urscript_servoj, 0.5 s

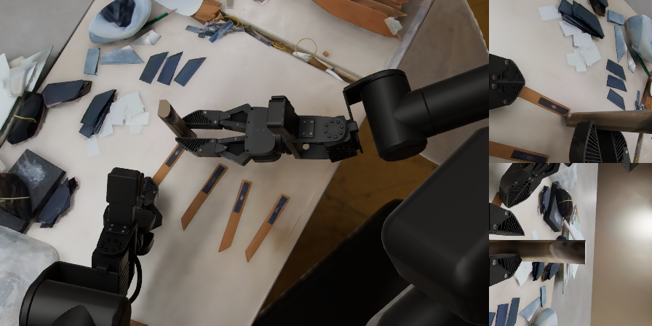R joints -29 -34 78 -94 -40 -9 -19, 436 86 76, 67 70 -26, 72 -70 -5, 24. L joints -64 68 -104 -110 64 16 5, 412 191 19, 44 -47 -76, -73 -68 0, 0. Camera 147 192 1205, 16 -13 -98, -62 -79 0
servoj([-0.4974, -0.5856, 1.3688, -1.6461, -0.7049, -0.1503, -0.3245]) # right
rq_move(199) # right
servoj([-1.1105, 1.1800, -1.8171, -1.9124, 1.1105, 0.2815, 0.0808]) # left
rq_move(255) # left

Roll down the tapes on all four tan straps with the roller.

servoj([-0.5010, -0.6023, 1.3664, -1.6744, -0.7174, -0.1271, -0.3344]) # right
rq_move(255) # right
servoj([-1.1098, 1.1779, -1.8187, -1.9113, 1.1119, 0.2857, 0.0794]) # left
